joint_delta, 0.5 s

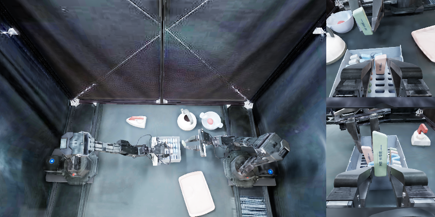R joints -46 -4 67 -57 -56 24, 113 -140 116, -3 95 -31, 100 2 -3, 20. L joints 9 15 33 -1 -21 9, 77 -52 100, 13 -88 -46, -99 -7 -13, 20. Camera -211 -2 1252, 44 0 -90, 1 -100 1

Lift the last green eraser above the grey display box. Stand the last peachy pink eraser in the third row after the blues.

R500500500500500500480 L501510504501485499480
